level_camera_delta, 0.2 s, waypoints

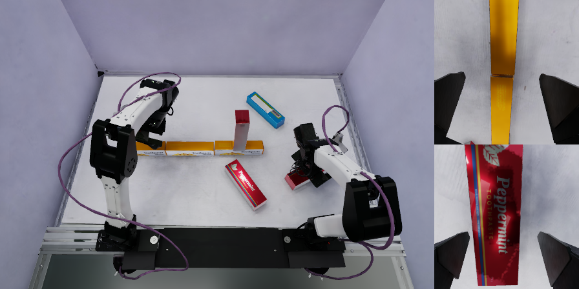R 335 903 397, 46 86 22, 48 -3 -88, 91. L -241 841 514, -49 87 -1, -1 1 100, 91. Camera 960, -1 87 49, 100 1 0

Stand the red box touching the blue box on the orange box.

R507526511503503503499 L500500500500500500501
